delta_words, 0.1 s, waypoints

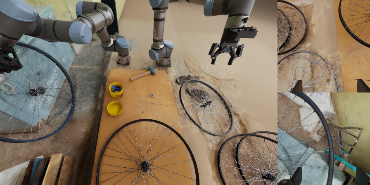R -574 295 271, -73 54 -41, -25 -77 -58, 87. L 452 384 465, -1 88 -47, -100 1 5, 88. Camera 831, 2 81 58, 100 -3 0

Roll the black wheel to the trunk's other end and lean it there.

done
